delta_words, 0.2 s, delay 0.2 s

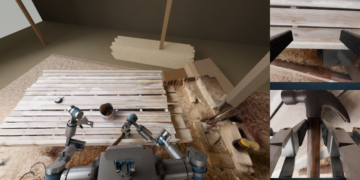R -116 1217 453, -16 98 13, 77 21 -61, 27. L -464 1078 465, 1 100 4, 100 -1 6, 93. Camera 1360, 0 75 66, 100 0 0

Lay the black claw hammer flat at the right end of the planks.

R right 7 up 43 away 2 tipaway 0 close 27 L right 0
